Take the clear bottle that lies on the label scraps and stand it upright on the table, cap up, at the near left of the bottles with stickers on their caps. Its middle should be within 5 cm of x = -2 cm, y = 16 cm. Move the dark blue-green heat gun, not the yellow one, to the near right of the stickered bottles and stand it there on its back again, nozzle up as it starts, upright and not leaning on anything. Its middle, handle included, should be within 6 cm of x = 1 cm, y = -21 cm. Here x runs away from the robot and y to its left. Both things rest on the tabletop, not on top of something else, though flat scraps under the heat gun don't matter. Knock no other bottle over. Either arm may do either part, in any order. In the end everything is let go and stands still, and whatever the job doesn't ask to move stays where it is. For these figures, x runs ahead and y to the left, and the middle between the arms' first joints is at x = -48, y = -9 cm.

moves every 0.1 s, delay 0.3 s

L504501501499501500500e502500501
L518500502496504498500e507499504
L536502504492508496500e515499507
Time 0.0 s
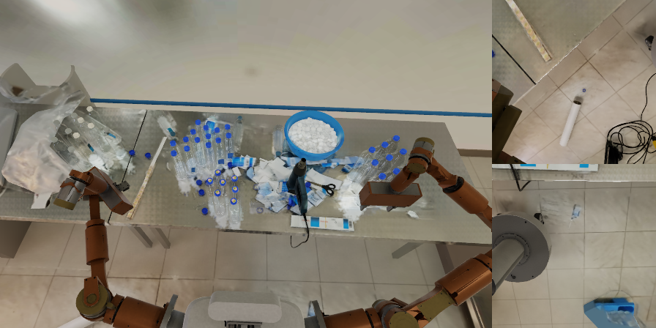C556 R614726356502600504600498496084e683683319 L390728366500597526569519430084e351727371

L552504507488511494500e522501510
L566505508485512492500e529502512
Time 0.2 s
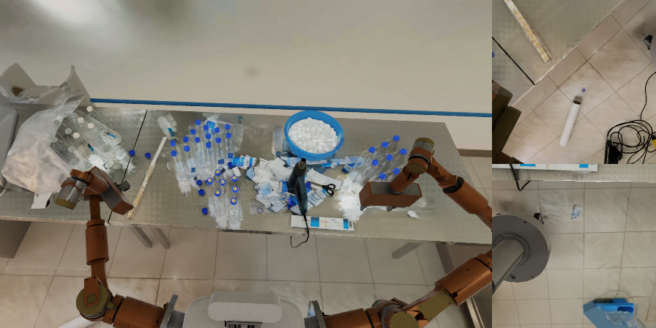C556 R614726356502600504600498496084e683683319 L393729366502597523567516428084e353727372

L580507510484513491500e536502513
L591511514485514489500e541502513
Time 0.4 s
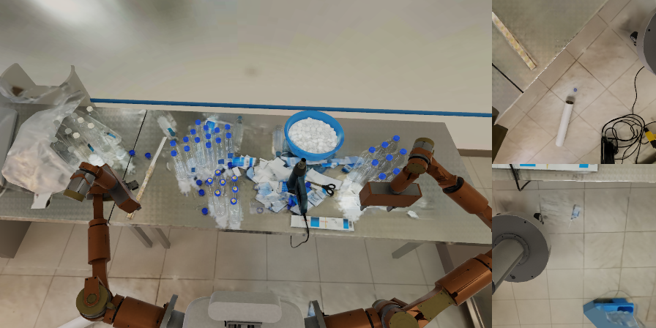C556 R614726356502600504600499496084e683683319 L404730367507599513561506421084e357728374

L601516518486513488500e546504512
L608522521488511488500e551504511
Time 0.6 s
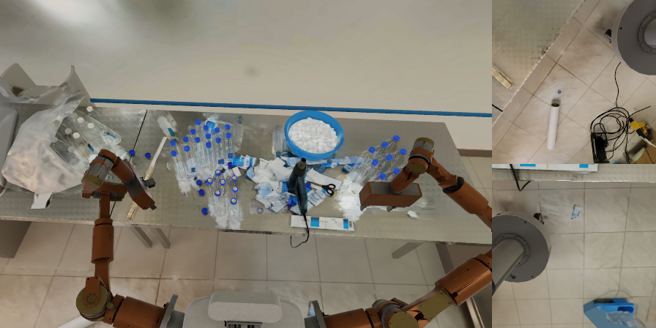C556 R614726356502600504600499496084e683683319 L426733369517598495550487414084e367729377

L611530525492509488500e554504509
L610539529496508489500e555505505
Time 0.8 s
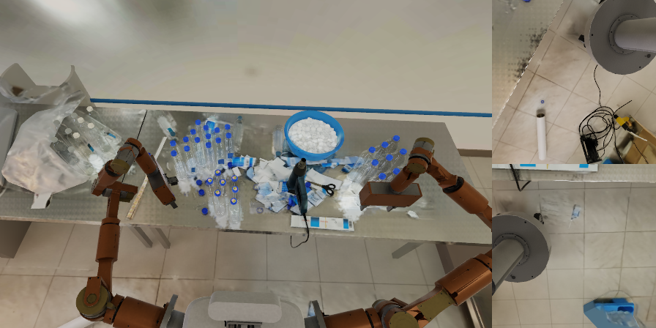C556 R614726356502600504600499496084e683683319 L443735371523596485542477412084e374730378

L603546533501507490500e555505502
L598553536506505492500e555505499
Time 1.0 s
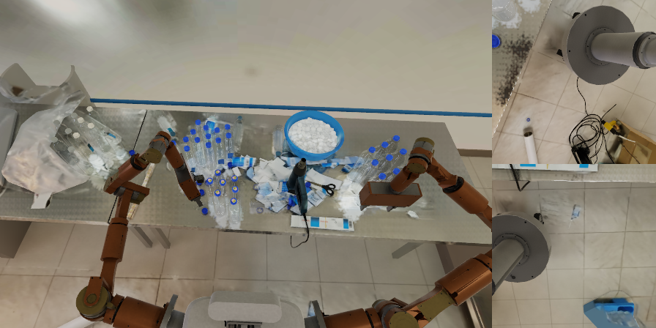C556 R614726356502600504600499496084e683683319 L467742375530592476533467412084e385732380

L588556536510505493500e553505496
L576557537513506495500e549505494
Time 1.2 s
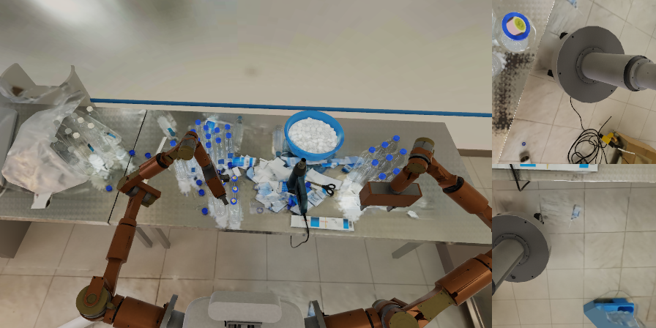C556 R614726356502600504600499496084e683683319 L495755383537589475524464410084e400734379

L563553537515505497500e546504492
L553546532516506498500e541504491
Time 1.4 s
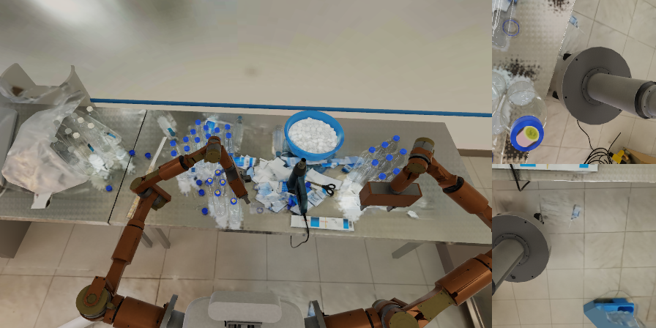C556 R614726356502600504600499496084e683683319 L510765389541589478520468407084e408735378

L542538529516506499500e535503491
L531530525514505500500e528502492
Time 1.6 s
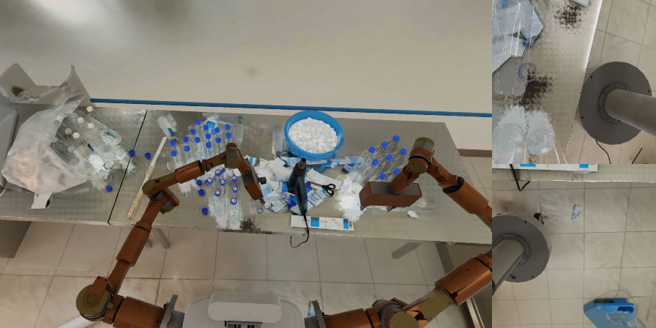C556 R614726356502600504600499496084e683683319 L524778396542589486515478404084e418736376

L522520518511505500500e520501493
L512509510507503500500e511500496
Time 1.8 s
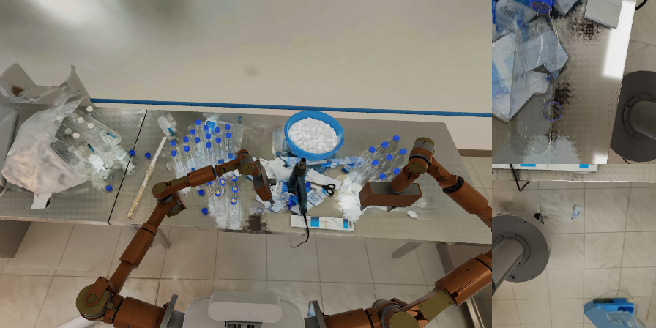C556 R614726356502600504600499496084e683683319 L533787402544590494511488401084e425737374

L504501506503501500500e504498499
L501498503
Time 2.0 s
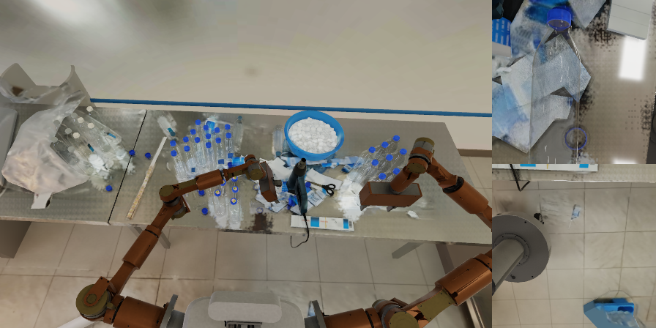C556 R614726356502600504600499496084e683683319 L539792405544590499507496400084e430738372

L500497502
L500497502
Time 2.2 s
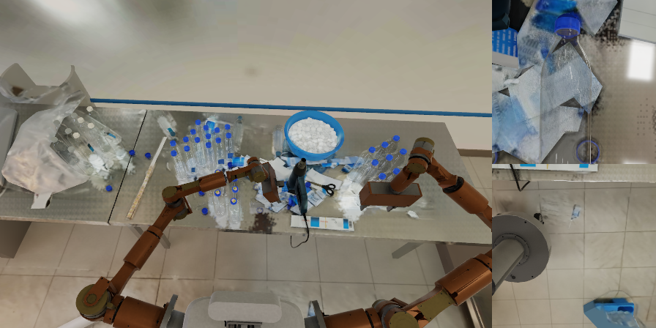C556 R614726356502600504600499496084e683683319 L540793406544590501506498400084e431738372

L500497503
L501498501
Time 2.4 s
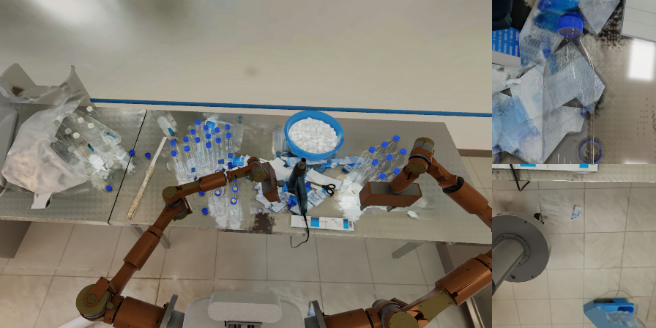C556 R614726356502600504600499496084e683683319 L540793406544590501506498400084e431738372

hold
hold
hold
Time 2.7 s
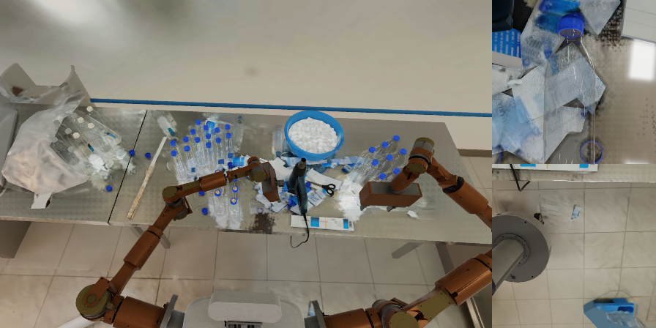C556 R614726356502600504600499496084e683683319 L540793407544590501506499400084e431738372

L499505500500500501500
L498511500500500503500
L497513500500500503500
L497512500500500503500
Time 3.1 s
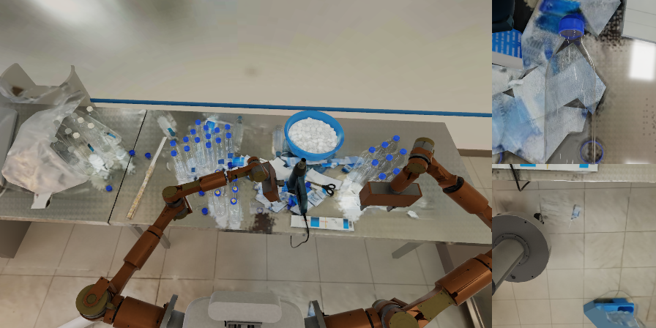C556 R614726356502600504600499496084e683683319 L540793407544590502506499400084e432738372

L497513500500500503500
L498513500500500503500
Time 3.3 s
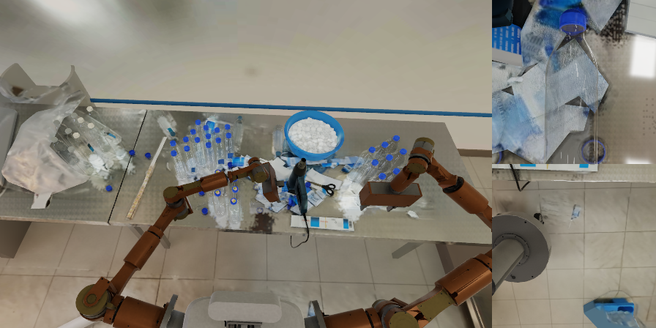C556 R614726356502600504600499496084e683683319 L539795407542591502506499400084e432738371

L497513500500500503500e506496499
L497512500500501503500e506495499
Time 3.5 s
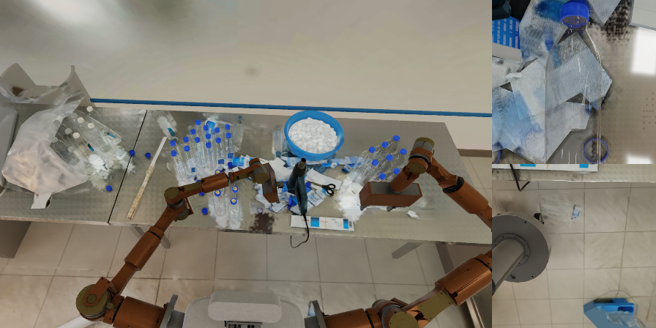C556 R614726356502600504600499496084e683683319 L539798407540592502506500400084e433739371

L498512500500501504500
L498512500499500503500
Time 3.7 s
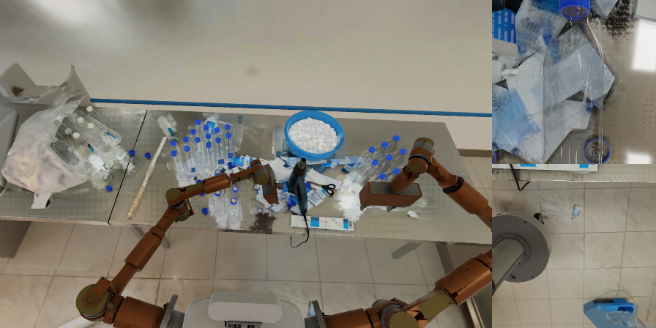C556 R614726356502600504600499496084e683683319 L538802406537593502506500400084e434739370

L498513499499500503500
L498513499500500503500
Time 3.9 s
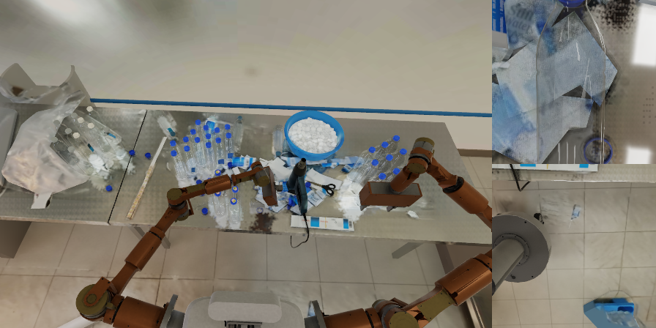C556 R614726356502600504600499496084e683683319 L537804408535594502506500400084e436739370

L498513499500500503500
L497513500500500503500
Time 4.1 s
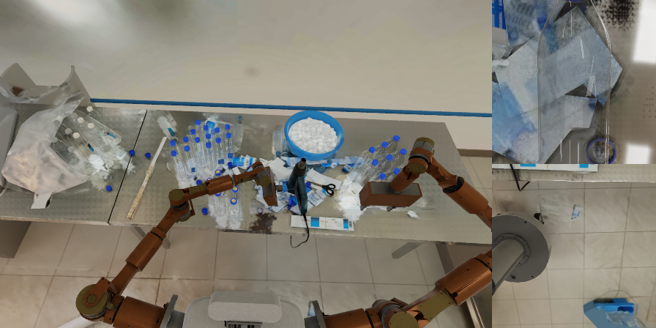C556 R614726356502600504600499496084e683683319 L537806407533594501506499400084e437739369

L497513500500500503500e507497497
L498513500500501503500e508496497
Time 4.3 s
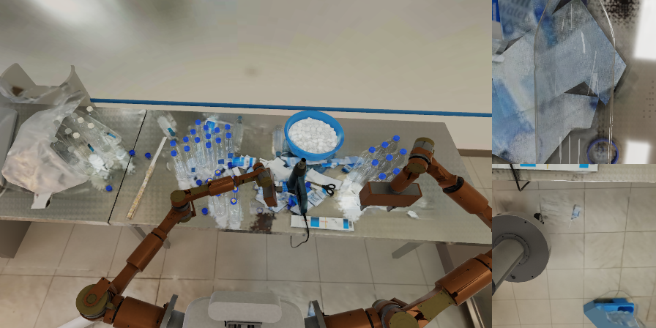C556 R614726356502600504600499496084e683683319 L536809407531595502506500400084e439740368

L498511501500501503500
L498512500500500503500
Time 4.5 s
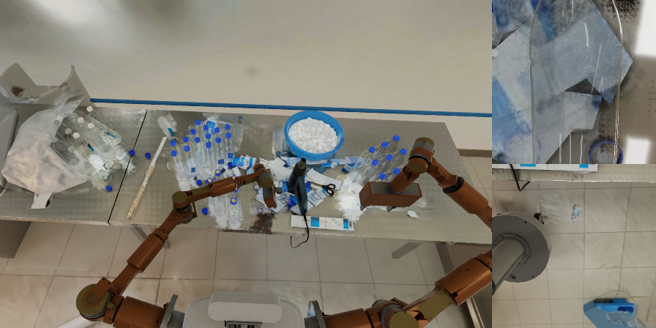C556 R614726356502600504600499496084e683683319 L535812407528596501506500400084e440740367

L497513499500500503495
L497513499499500503495
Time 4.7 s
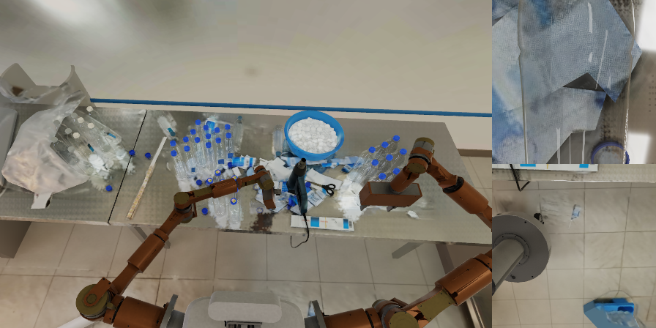C556 R614726356502600504600499496084e683683319 L535815407526596501505500400084e442740366

L498508500499500502490
L500502500500500501490
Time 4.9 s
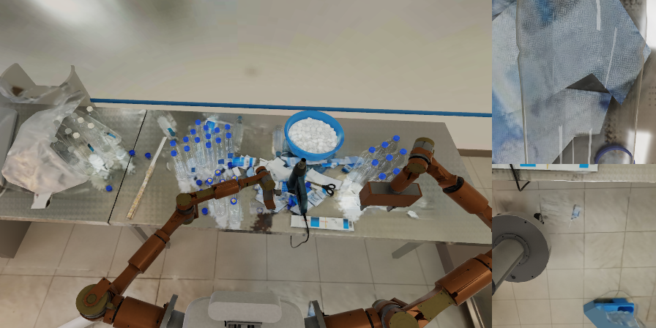C556 R614726356502600504600499496084e683683319 L535817408524597502505501400081e444741365

L501500499500500500490
L500500500500500500490
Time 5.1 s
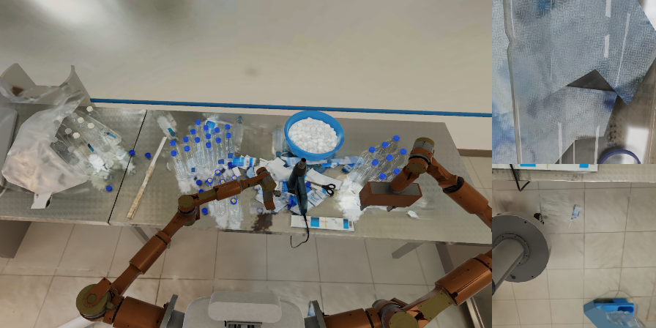C556 R614726356502600504600499496084e683683319 L534819408523597501505500400074e445741364

L499500501500500500490
L500499500500500500490
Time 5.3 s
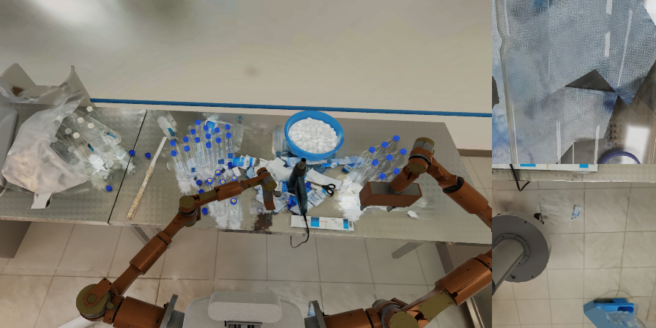C556 R614726356502600504600499496084e683683319 L534819407522597501505500400067e446741364

L500500500500500500490
L500500500500500500490
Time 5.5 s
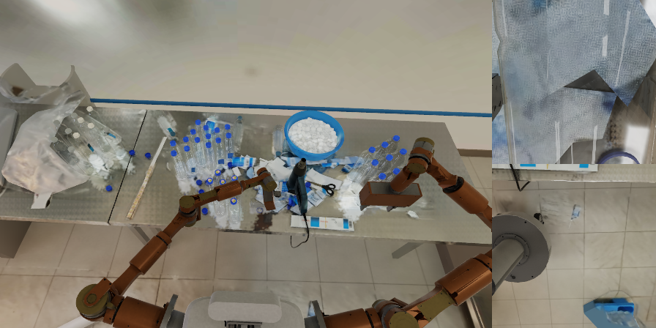C556 R614726356502600504600499496084e683683319 L534819407522597501505500400060e446741364

L500494500500500500490
L499488500500500500490
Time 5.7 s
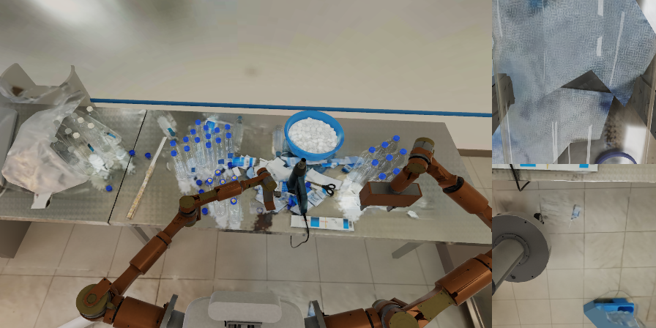C556 R614726356502600504600499496084e683683319 L534819407522597500505499400054e446741364

L498486500500500500490e494486506
L499486500500500500495e495484506
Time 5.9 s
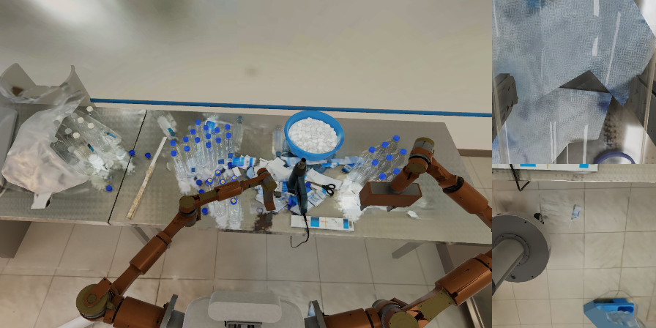C556 R614726356502600504600499496084e683683319 L534819407522597500505499400052e445741364

L499485501501500500495
L499485501501500500495
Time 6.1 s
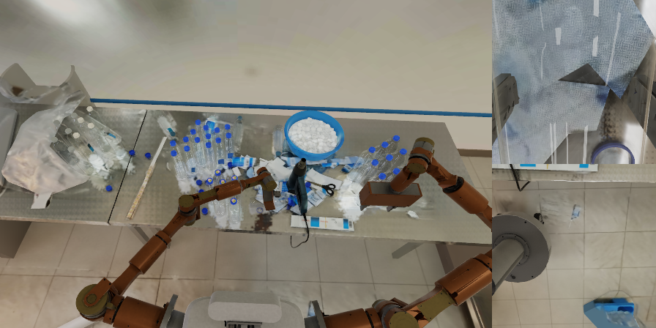C556 R614726356502600504600499496084e683683319 L533816407522598500505499400052e444738365

L499485501500500500505
L499485500
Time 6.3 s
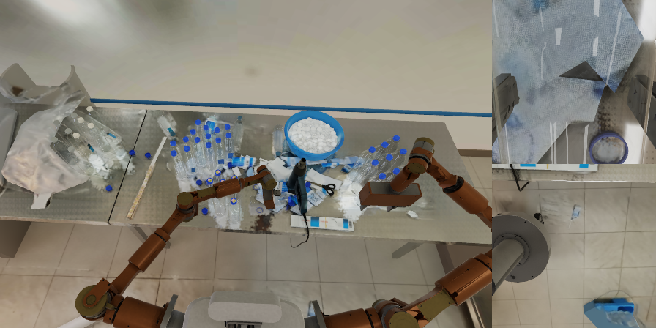C556 R614726356502600504600499496084e683683319 L533814407522598501505500400052e444736366

L499486500
L499486500
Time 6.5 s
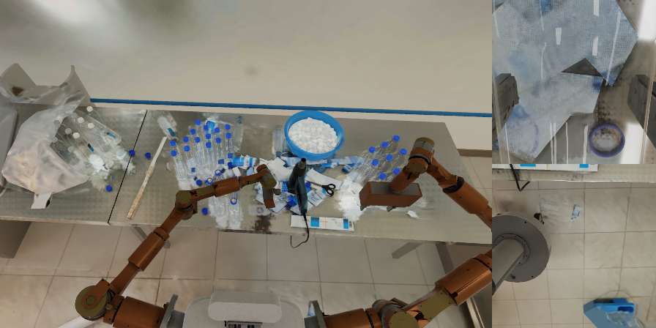C556 R614726356502600504600499496084e683683319 L533811407521598501505500400052e443734367

L500491500
L500497500
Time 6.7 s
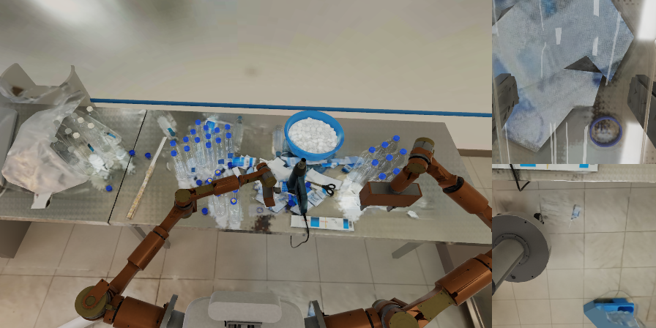C556 R614726356502600504600499496084e683683319 L532808407521598501505500400052e442733367

hold
hold
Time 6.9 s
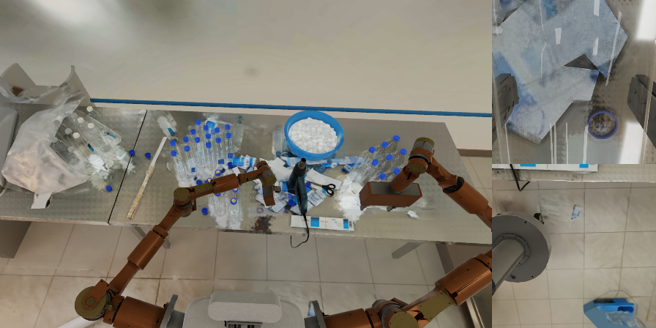C556 R614726356502600504600499496084e683683319 L532806407522598501505500400052e442732368

L501501495499501499500e498502501
L502505481495504498500e493509502
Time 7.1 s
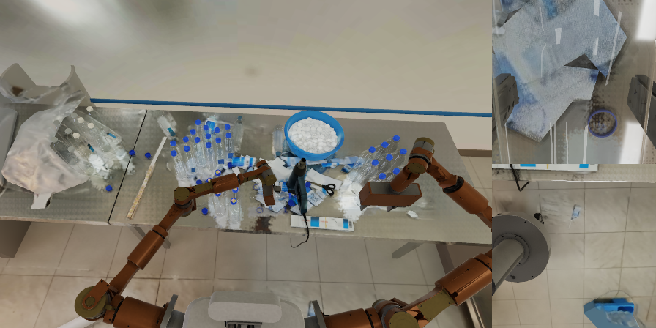C556 R614726356502600504600499496084e683683319 L532806407521598501505500400052e442732368

L503509462490508496500e487518503
L503508446487511493500e479527504
L501501435485514490500e471536504
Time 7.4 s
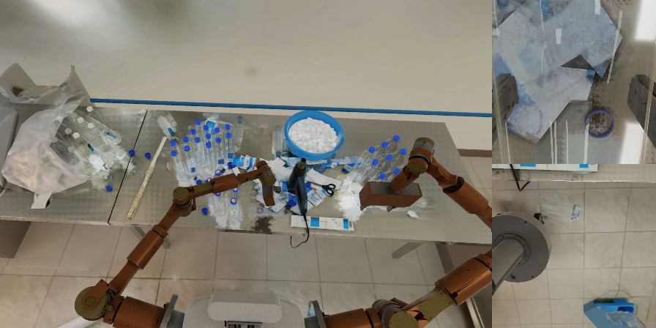C556 R614726356502600504600499496084e683683319 L533806404523597498502497400052e440733368

L497490432485516486500e466542502
L490479435486517483500e462547498
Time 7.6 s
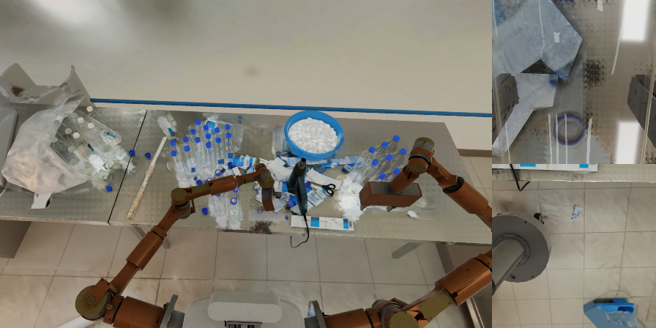C556 R614726356502600504600499496084e683683319 L533808392527595486493487401052e436739369

L482467440489517480500e459552493
L472457452492514477500e455555488
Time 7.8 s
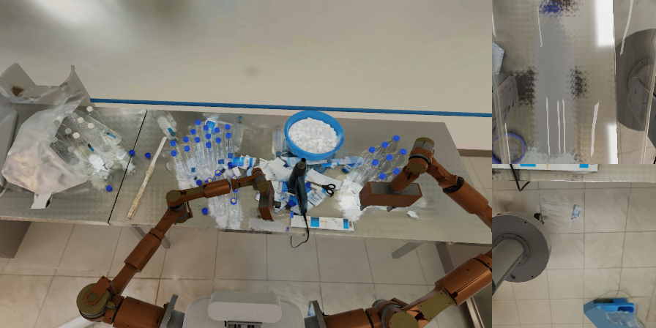C556 R614726356502600504600499496084e683683319 L532806377533590472480477405052e429747370

L460452465495511476500e452555483
L449451477499508475500e452553477
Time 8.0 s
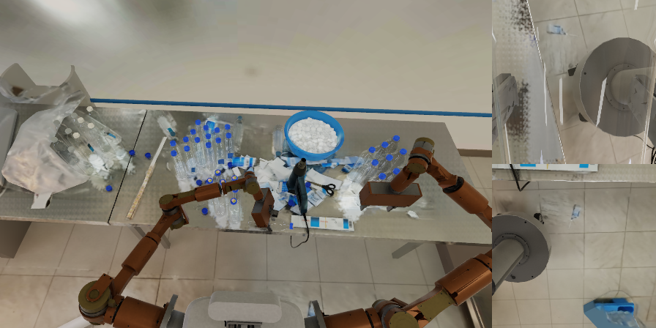C556 R614726356502600504600499496084e683683319 L528798364541582459464473411052e421758369

L442457487503504476500e453550472
L437465494507500479500e455546469
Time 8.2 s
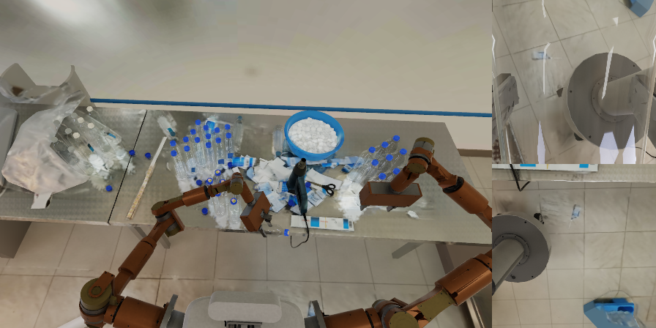C556 R614726356502600504600499496084e683683319 L520788357550571451451477416052e411769366

L435471496509497482500e458540467
L437479498510495485500e463534467
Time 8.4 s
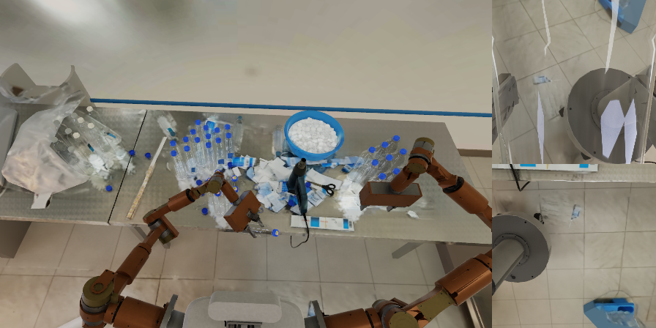C556 R614726356502600504600499496084e683683319 L508777354561562450445488418052e401780361

L443486499510495488500e468528469
L453491499508495492500e475521473
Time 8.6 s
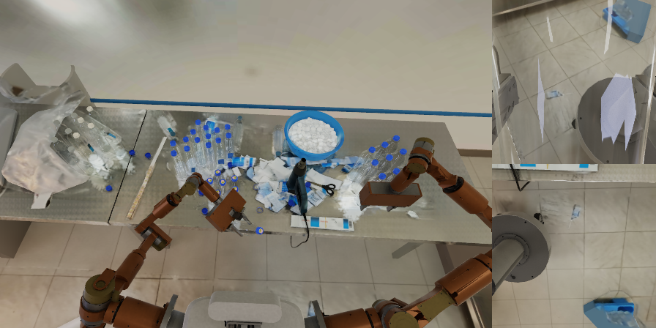C556 R614726356502600504600499496084e683683319 L494770354570555455446501416052e391788355

L464494498507495495500e481515479
L479497498505497497500e489509487
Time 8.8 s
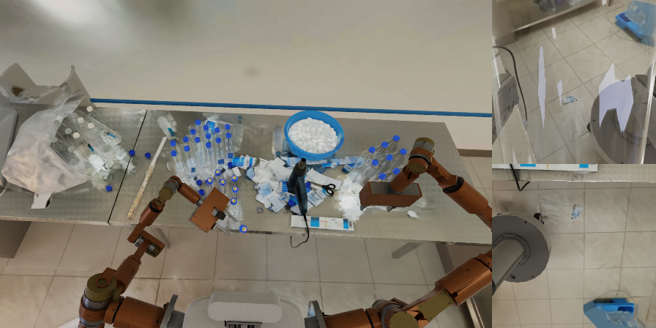C556 R614726356502600504600499496084e683683319 L481767354577551462449513415052e384794348

L493500499e496504495
hold
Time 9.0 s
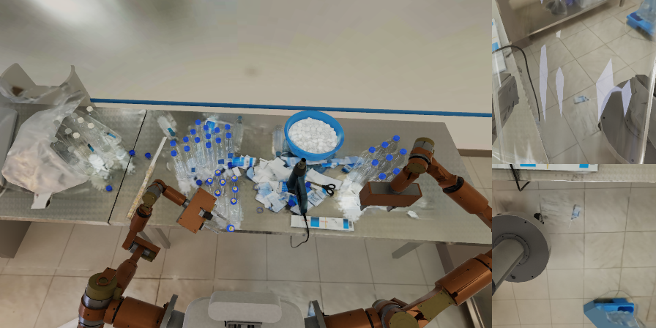C556 R614726356502600504600499496084e683683319 L473765354581550468453520414052e380797344

hold
hold
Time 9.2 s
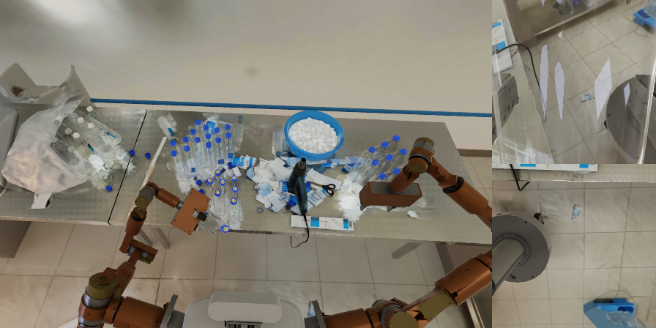C556 R614726356502600504600499496084e683683319 L471765354581549469454522414052e379798343

hold
L500500500499500498500e498503496
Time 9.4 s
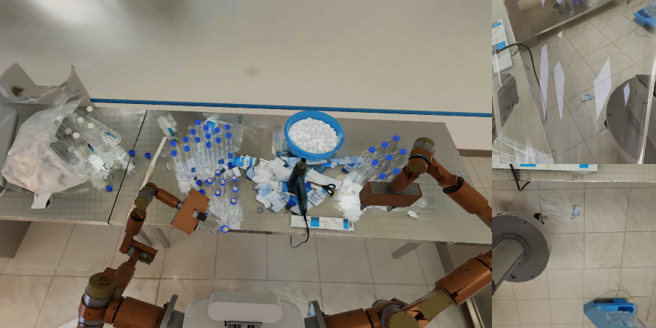C556 R614726356502600504600499496084e683683319 L471765354581549469454522414052e378799342

L501500499496500492500e492509486
L501500500493500485500e485517472
L498502505490498479500e480523458
L493504514488493475500e476525446
